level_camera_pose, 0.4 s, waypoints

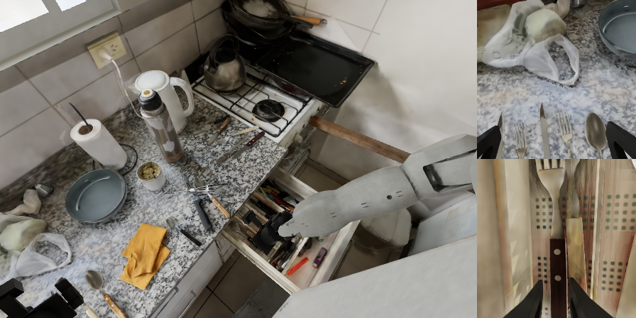R 67 872 200, -33 94 -2, 62 23 75, 23. L -429 588 20, -61 60 52, 72 14 68, 89. Base. Head -43 58. Camera 745, 0 84 54, 100 0 0
R517718300467594498562523575023 L393647255439560552572514568089 B500500500 E500500

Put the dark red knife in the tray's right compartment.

R523685304465594496523513596031
